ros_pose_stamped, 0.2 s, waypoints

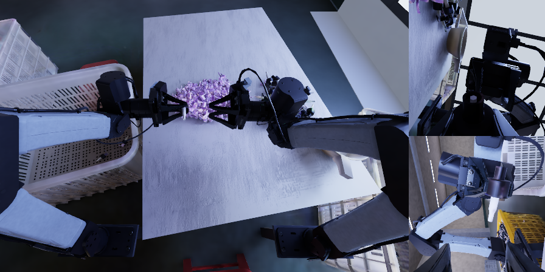R 326 -21 202, 2 100 0, -1 0 -100, 45. L 354 72 175, 9 -99 -11, 20 -9 98, 29. Camera 52 4 572, 46 0 -89, 1 -100 0
right_pose: {position: {x: 0.3262, y: -0.0213, z: 0.2019}, orientation: {x: -0.707, y: 0.010, z: -0.005, w: 0.707}}
right_gripper: {position: 0.0454}
left_pose: {position: {x: 0.3541, y: 0.0722, z: 0.1749}, orientation: {x: 0.736, y: 0.105, z: -0.032, w: 0.668}}
left_gripper: {position: 0.0286}

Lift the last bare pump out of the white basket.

right_pose: {position: {x: 0.3285, y: -0.0233, z: 0.1995}, orientation: {x: -0.711, y: 0.007, z: 0.011, w: 0.703}}
right_gripper: {position: 0.0461}
left_pose: {position: {x: 0.3604, y: 0.0381, z: 0.1989}, orientation: {x: 0.710, y: 0.008, z: 0.000, w: 0.704}}
left_gripper: {position: 0.0004}
